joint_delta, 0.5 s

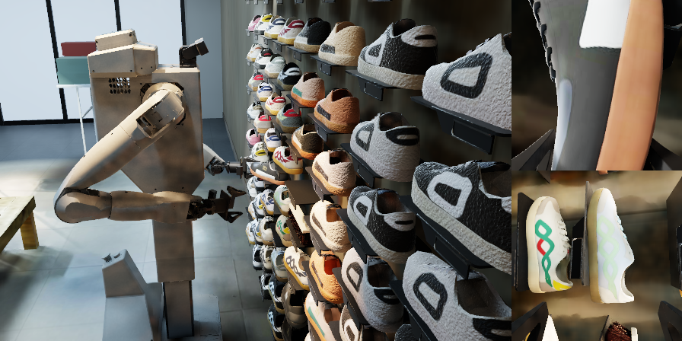R joints 53 -15 10 132 84 10 -3, 278 -97 202, 88 44 -16, 20 -4 98, 89. L joints -40 62 -9 -110 -29 7 -38, 425 373 179, 98 -22 1, -3 -17 -98, 61. Camera 70 -1746 949, 15 93 -34, 99 -16 0

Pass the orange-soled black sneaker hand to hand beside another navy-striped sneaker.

R500500500500500500500501 L488502500486497520492504
